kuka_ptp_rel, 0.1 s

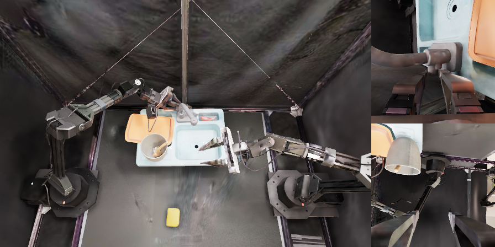R joints -22 -24 34 -127 -32 -65, 70 -62 313, -9 89 -44, -99 -13 -6, 40. L joints 55 29 -4 114 -59 1, 351 15 156, -15 -85 -50, -1 51 -86, 18. Camera -174 3 1055, 44 -1 -90, 1 -100 1

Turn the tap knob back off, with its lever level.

R: PTP_REL {A1 0.12, A2 -0.16, A3 0.11, A4 -0.18, A5 0.07, A6 0.24}
R: GRIP(40.4)
L: GRIP(13.2)
